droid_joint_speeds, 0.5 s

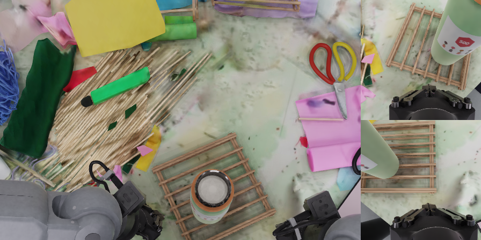R joints 36 20 -122 127 97 -16 29, 270 -220 46, 22 22 -95, 48 -87 -9, 0. L joints 0 -47 80 -118 -93 31 -40, 282 13 46, 20 -36 -91, -73 -67 11, 0. Camera 121 -28 1081, 34 1 -94, 3 -100 0

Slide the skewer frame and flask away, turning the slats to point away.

[-0.16, 0.17, 0.05, -0.13, 0.04, 0.15, -0.01, 1.00, 0.04, -0.09, 0.05, 0.13, 0.06, -0.07, 0.05, 1.00]
